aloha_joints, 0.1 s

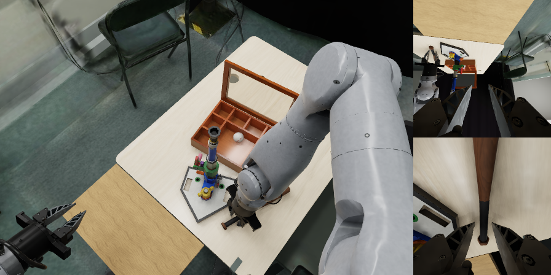R joints 5 -55 -76 -109 -122 -8 -1, 219 -189 17, -7 24 -97, -100 -2 7, 30. L joints 97 -71 -108 -111 -170 -26 84, 382 160 246, 41 -76 -50, 88 48 -1, 31. Camera 91 -19 902, 41 -23 -88, -48 -88 0
[1.701, -1.235, -1.893, -1.946, -2.974, -0.453, 1.461, 0.40, 0.079, -0.957, -1.321, -1.899, -2.122, -0.137, -0.023, 0.39]

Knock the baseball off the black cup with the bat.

[1.701, -1.235, -1.893, -1.946, -2.974, -0.453, 1.461, 0.41, 0.142, -0.936, -1.345, -1.943, -2.128, -0.145, -0.041, 0.40]
